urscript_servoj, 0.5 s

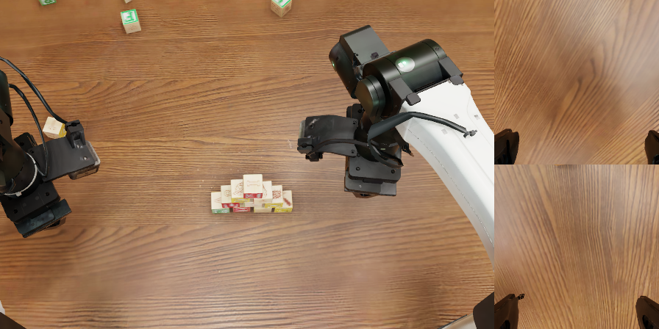R joints 21 97 87 -84 0 -60, 272 -143 173, -3 -2 -100, 99 -14 -3, 78. L joints 14 86 74 -78 0 74, 244 315 160, -1 0 -100, -87 -50 1, 78. Camera 28 30 890, 33 -1 -94, -3 -100 0
servoj([0.3734, 1.6848, 1.5235, -1.4598, -0.0039, -1.0471]) # right
rq_move(52) # right
servoj([0.2504, 1.5068, 1.2887, -1.3652, -0.0087, 1.2843]) # left
rq_move(53) # left

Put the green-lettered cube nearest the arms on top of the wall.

servoj([0.2068, 1.6022, 1.4552, -1.4610, -0.0082, -1.1943]) # right
rq_move(51) # right
rq_move(51) # left
